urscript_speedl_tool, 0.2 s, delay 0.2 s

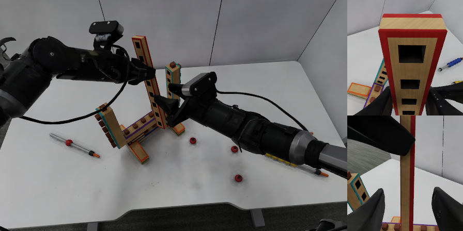R -24 418 332, -77 18 61, 63 15 76, 46. L -73 380 370, 64 61 47, 75 -35 -56, 31. Camera 704, -1 84 54, 100 1 0

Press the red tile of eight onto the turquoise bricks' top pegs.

speedl(in_tool([0.002, 0.002, 0.088, -0.01, -0.01, 0.01]), a=5) # right
rq_move(136) # right
speedl(in_tool([-0.002, 0.001, 0.001, 0.00, 0.00, 0.00]), a=5) # left
rq_move(255) # left
